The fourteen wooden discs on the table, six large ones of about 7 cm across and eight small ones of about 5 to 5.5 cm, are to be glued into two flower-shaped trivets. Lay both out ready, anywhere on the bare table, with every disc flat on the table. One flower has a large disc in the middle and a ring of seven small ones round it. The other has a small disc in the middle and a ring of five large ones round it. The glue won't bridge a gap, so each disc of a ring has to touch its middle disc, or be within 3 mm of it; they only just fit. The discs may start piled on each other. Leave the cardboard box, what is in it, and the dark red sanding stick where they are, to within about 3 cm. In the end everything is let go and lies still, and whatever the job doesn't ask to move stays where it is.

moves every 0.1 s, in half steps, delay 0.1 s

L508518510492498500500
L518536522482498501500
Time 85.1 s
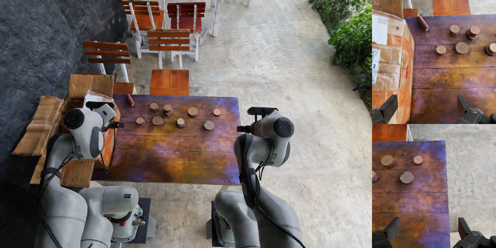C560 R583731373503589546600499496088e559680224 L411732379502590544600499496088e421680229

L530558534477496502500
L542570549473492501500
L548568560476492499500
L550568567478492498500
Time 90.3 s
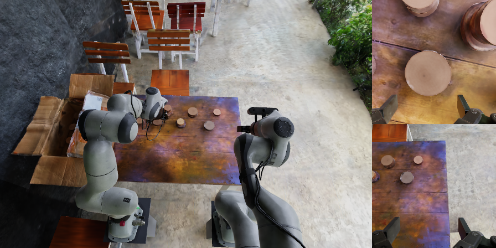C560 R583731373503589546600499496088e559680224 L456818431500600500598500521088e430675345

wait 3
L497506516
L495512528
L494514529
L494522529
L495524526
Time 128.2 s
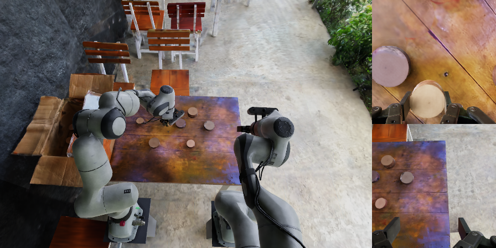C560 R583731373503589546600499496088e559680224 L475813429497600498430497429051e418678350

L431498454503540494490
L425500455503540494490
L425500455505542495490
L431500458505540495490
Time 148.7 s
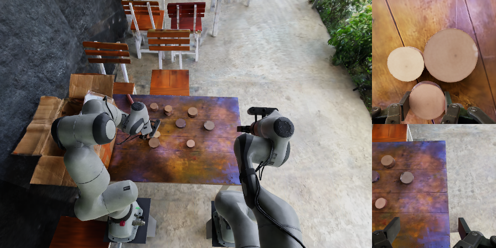C560 R583731373503589546600499496088e559680224 L440822410500600500466500406053e412668337

hold
L503498496
L507498495
L509498496
L511498494
L509498494
L505498495
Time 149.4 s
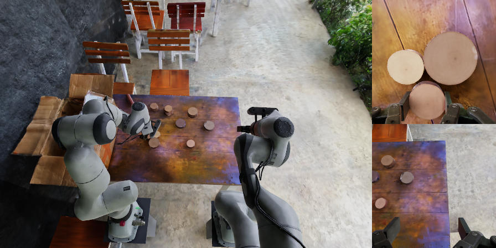C560 R583731373503589546600499496088e559680224 L441822410500600500465500406053e412668337

L503498494
L501498496
L499498496
L499498496
L499498496
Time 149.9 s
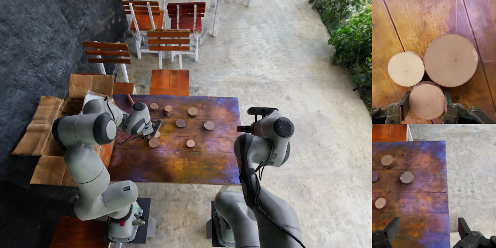C560 R583731373503589546600499496088e559680224 L441822410500600500465500406053e413668337

L499498496
L499498496
L499498496
L499498496
hold
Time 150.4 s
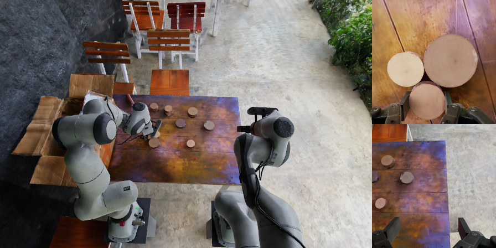C560 R583731373503589546600499496088e559680224 L441822409500600500466500406053e413668337

hold
L500496500
L500496502
L500496502
L498496500500500500536
L498498500500500500536
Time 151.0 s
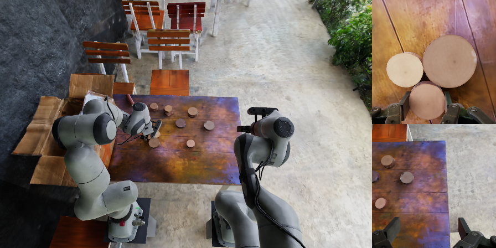C560 R583731373503589546600499496088e559680224 L441822409499600500466500406053e413668337

L498498500500500500536
L498500500500500500527
L500500498500500498515
hold
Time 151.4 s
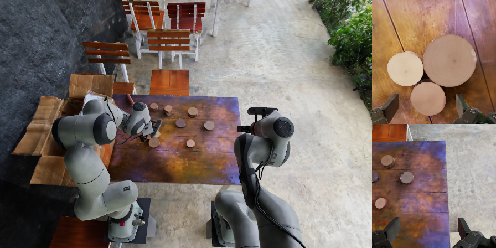C560 R583731373503589546600499496088e559680224 L441822409499600500466500406088e413668337

hold
hold
hold
hold
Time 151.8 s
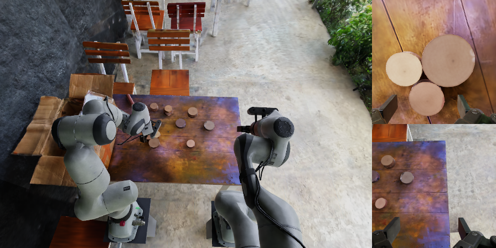C560 R583731373503589546600499496088e559680224 L441822409499600500466500406088e413668337

hold
hold
hold
L500490502
L500480502
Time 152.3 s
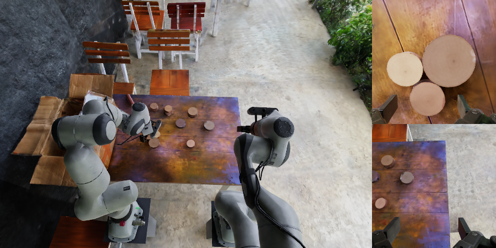C560 R583731373503589546600499496088e559680224 L441822409500600500466500406088e413667337

L497462504498498500500
L491446504
L469438523498486502500
L448434539497476504500
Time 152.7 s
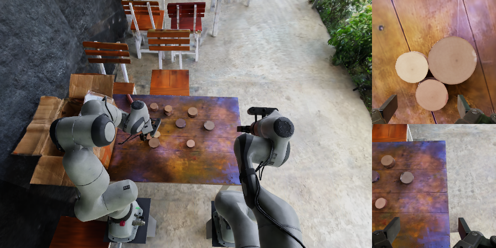C560 R583731373503589546600499496088e559680224 L442817411501600501468501405088e413666334

L435440555497470504500
L432450567496470501500
L438460570496470501500
L441468572494468499500
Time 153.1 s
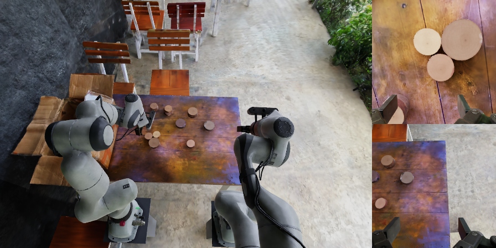C560 R583731373503589546600499496088e559680224 L432808417500600502481502402088e413663329

L441472574494466499500
L445476573494468499500
L447496573494466497500
L454516571494468497500
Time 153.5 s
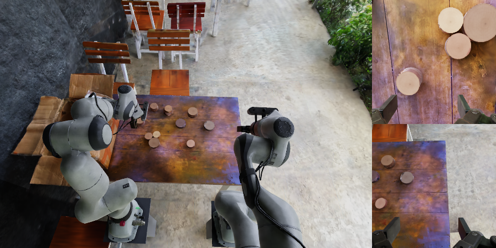C560 R583731373503589546600499496088e559680224 L421800427498600503497503400088e411664330

L463534564493470495500
L476540550493476495500
L489550539493484495500
L499554526493490497500
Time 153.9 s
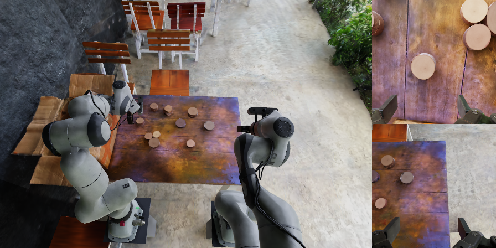C560 R583731373503589546600499496088e559680224 L416801432499600503507503400088e408666333

L504552521492494499500
L504550521494496499500
L502546523
L500544522
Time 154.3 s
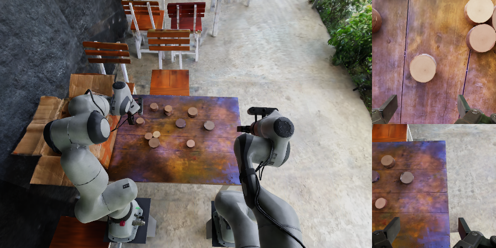C560 R583731373503589546600499496088e559680224 L416806433500600501510501400088e407668336

L497544524
L497544524
L497540524
L499536524
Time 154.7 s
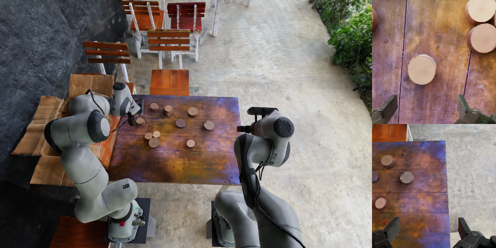C560 R583731373503589546600499496088e559680224 L416808432501600500510500400088e406669337

L499530524
L497528524
L497526524
L497526524
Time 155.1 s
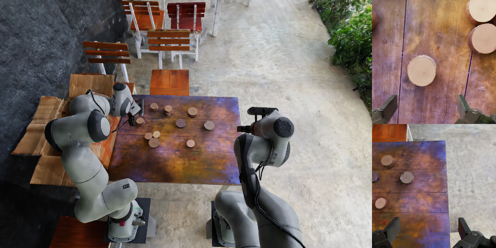C560 R583731373503589546600499496088e559680224 L416809433501600500510500401088e406670339

L500524520
L501520515
L500514508
L498504502
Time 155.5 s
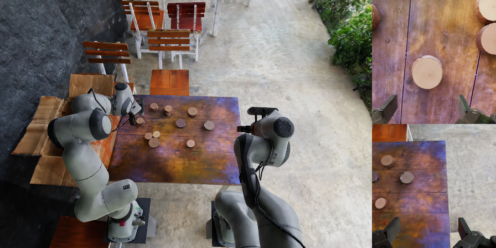C560 R583731373503589546600499496088e559680224 L416812436500600500511500401088e406672341

L496496497
L497490493
L497490493
L498490491
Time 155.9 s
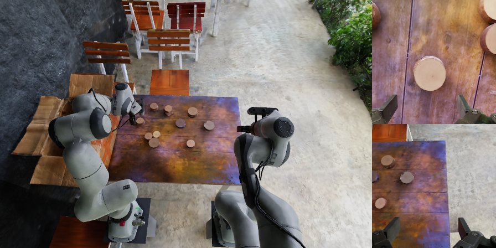C560 R583731373503589546600499496088e559680224 L416813437500600500511500401088e406673343

L498490491
L498490491
L498492491
L500492492
L500496490
L502498490
L502500490
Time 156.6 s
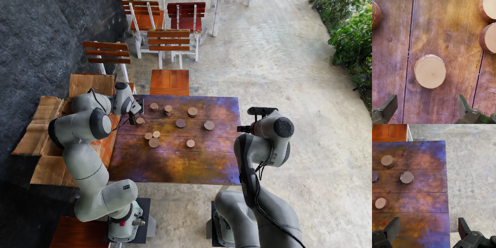C560 R583731373503589546600499496088e559680224 L416812436500600500511500401088e406673342

L503502493
L503502496
hold
hold
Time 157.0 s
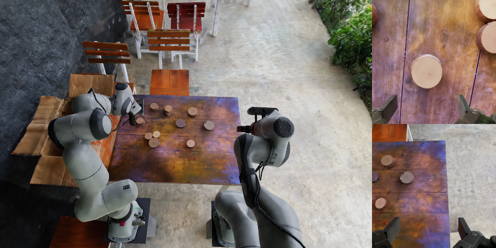C560 R583731373503589546600499496088e559680224 L416812435500600499511499401088e406672342

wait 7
L515506505
L527510507
L531514508
L533520506
L529526508
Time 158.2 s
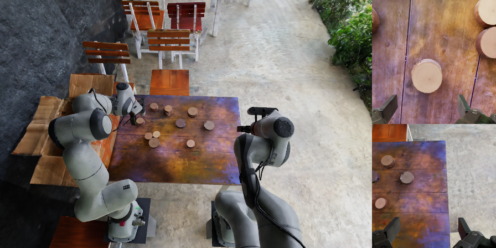C560 R583731373503589546600499496088e559680224 L418812435500600499511499401088e406672342

L527530507
L523532508
L517532509
L512534510
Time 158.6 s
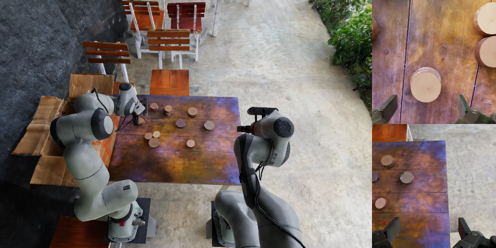C560 R583731373503589546600499496088e559680224 L422813435501600499511499401088e407673342

L512536510
L512536512
L510532512
L506528511
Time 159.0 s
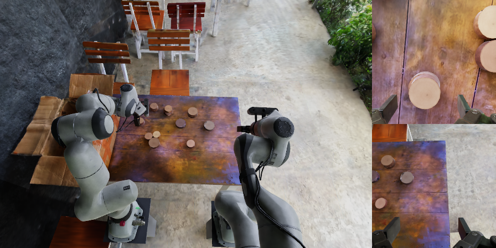C560 R583731373503589546600499496088e559680224 L424815435501600499511499401088e408674343

L502524513
L499522514
L497520514
L497520514
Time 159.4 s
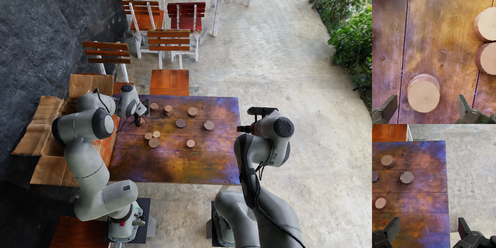C560 R583731373503589546600499496088e559680224 L424816435501600499511499401088e408674344

L500520512
L502514513
L502508511
L500502508
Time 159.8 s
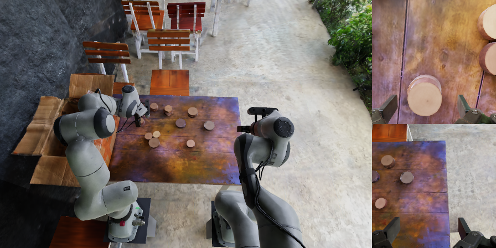C560 R583731373503589546600499496088e559680224 L424818436500600499511499401088e408675345

L497498504
L496496499
L497496495
L499496496
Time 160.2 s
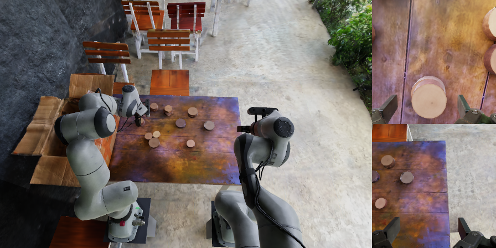C560 R583731373503589546600499496088e559680224 L424819437500600500511500401088e408676346

L499496494
L499496494
L499496494
L499496494
L499496494
L499496494500500500460
L499496494500500500460
L499496494500500500460
L499496494500500500460
